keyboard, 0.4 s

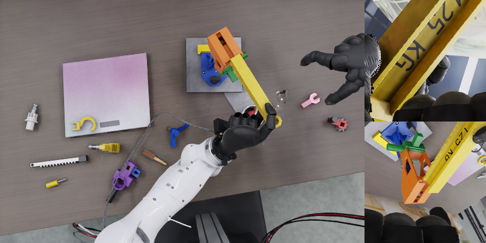R 291 777 150, -59 63 -50, 45 -26 -86, 73, tips -18 -97 203, -8 -192 200, -3 -123 118, 10 -123 107, 23 -120 99. L 194 898 104, 69 -1 72, -2 -100 1, 33, tips -24 118 198, -23 162 196, -27 122 116, -12 121 111, 6 120 104. Camera 1167, 0 100 8, 100 0 0

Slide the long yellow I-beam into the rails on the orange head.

R> z2 L> a5 w9 x33
